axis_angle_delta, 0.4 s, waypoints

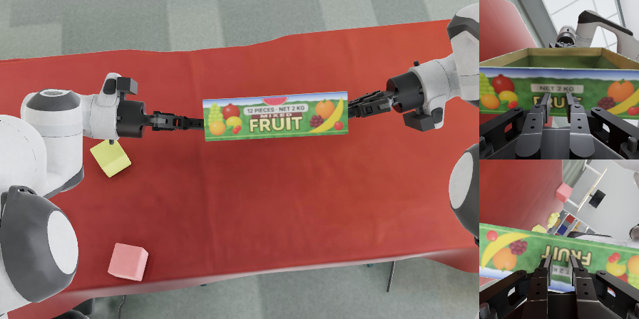R 555 -233 182, -16 97 -16, -57 4 82, 21. L 571 63 178, -16 -98 -10, -44 -2 90, 21. Camera 149 30 1001, 38 -5 -93, -13 -99 0

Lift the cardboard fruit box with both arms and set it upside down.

right position: -1.2 4.2 1.2; rotation: 0.32 0.84 -0.43 22.7; gripper: 2.1
left position: -2.4 0.1 0.9; rotation: -0.13 0.92 0.38 24.4; gripper: 2.1
